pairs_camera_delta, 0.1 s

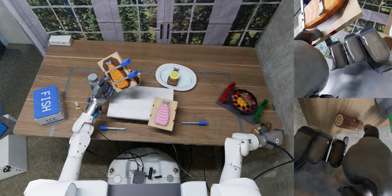R 648 162 1009, 32 -13 94, -86 -45 23, 46, tips -61 -131 238, -59 -189 237, -25 -143 134, -4 -144 128, 9 -151 122. L -178 -104 903, 71 -47 -52, 30 -46 84, 8, tips -75 150 218, -74 165 219, -40 140 131, -21 144 128, -4 149 121. Camera 986, 1 -50 -86

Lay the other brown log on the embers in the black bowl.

R: position x=+3 y=+4 z=+7 rotation rx=-0.1 ry=+0.0 rz=+0.4 grip=+3 thumb thumb_x=+0 thumb_y=+0 thumb_z=+0 index index_x=+0 index_y=+0 index_z=+0 | L: position x=+0 y=+0 z=+0 grip=-8 thumb thumb_x=+0 thumb_y=+0 thumb_z=+0 index index_x=+0 index_y=+0 index_z=+0 ring ring_x=+0 ring_y=+0 ring_z=+0 little little_x=+0 little_y=+0 little_z=+0
